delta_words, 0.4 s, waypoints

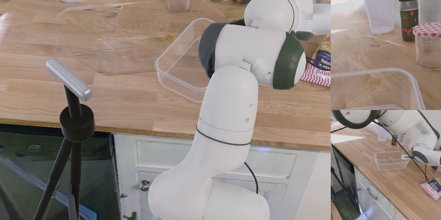R 191 1160 1252, -77 49 40, 52 12 84, 35. Camera 1235, 0 78 63, 100 0 0

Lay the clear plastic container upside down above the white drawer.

R left 3 down 12 away 15 tipaway 2 tipleft 1 open 1
